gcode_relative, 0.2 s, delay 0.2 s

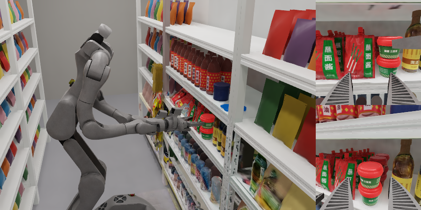R 556 18 140, 86 48 -15, 49 -87 1, 95. L 516 122 59, 98 9 -16, 9 -100 -1, 93. Base. Camera 152 -1653 864, 9 93 -34, 100 -10 0

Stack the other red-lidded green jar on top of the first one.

T1 G91 G1 X-0.3 Y-1.1 Z-1.3 A0.1 B0.2 C0.0 S95.5
T2 G91 G1 X0.0 Y0.0 Z0.0 A0.0 B0.0 C0.0 S93.9
